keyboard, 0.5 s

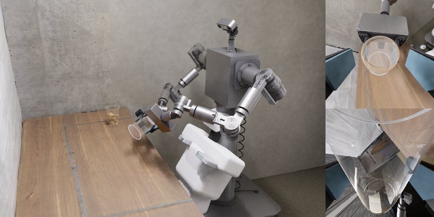R -106 715 1690, -18 -2 -98, 63 76 -13, 77. L -63 674 1656, -45 44 78, 67 74 -4, 82. Camera 890, 0 34 94, 100 0 0

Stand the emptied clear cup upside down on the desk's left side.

R> x2 L> a8 f6 w14 x19
